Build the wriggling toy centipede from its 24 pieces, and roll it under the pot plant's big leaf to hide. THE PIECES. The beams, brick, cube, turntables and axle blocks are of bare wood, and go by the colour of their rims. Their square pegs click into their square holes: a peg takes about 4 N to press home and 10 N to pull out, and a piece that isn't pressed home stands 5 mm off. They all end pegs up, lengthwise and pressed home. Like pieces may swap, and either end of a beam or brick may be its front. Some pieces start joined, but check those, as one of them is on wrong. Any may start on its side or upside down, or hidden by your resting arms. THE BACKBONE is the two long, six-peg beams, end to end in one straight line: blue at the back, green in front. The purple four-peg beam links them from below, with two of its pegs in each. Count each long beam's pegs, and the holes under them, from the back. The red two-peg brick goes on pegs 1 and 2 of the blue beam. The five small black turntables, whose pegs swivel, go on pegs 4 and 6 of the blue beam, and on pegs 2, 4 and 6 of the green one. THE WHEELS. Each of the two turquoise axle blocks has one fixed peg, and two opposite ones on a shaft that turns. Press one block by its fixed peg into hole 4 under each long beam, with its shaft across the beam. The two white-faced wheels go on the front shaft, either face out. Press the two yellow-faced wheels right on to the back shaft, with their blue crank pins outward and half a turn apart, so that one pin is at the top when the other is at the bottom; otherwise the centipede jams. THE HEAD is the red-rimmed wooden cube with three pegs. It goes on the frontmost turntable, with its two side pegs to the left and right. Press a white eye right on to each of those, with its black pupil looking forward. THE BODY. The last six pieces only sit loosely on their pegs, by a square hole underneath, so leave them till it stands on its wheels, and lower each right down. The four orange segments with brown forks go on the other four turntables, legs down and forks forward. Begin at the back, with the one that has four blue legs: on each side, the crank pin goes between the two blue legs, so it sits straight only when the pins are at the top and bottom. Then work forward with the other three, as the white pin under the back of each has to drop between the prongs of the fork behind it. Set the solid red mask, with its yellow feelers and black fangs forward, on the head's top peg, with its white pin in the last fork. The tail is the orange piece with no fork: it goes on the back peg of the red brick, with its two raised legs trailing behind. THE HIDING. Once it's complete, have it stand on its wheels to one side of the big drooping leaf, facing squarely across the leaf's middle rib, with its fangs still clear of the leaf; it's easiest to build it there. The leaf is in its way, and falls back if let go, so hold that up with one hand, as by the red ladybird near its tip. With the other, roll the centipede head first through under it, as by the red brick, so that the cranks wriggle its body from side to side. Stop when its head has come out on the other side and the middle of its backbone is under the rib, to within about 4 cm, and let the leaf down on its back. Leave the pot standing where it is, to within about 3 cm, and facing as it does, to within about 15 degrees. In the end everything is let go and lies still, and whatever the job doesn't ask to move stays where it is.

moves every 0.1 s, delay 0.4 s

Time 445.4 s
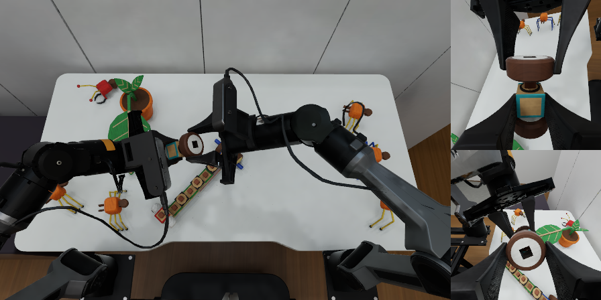C567 R483627303411545503502497600051 L477635305565565539522533408031

R499503501501500501490
R499503500
hold
hold
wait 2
R500499502
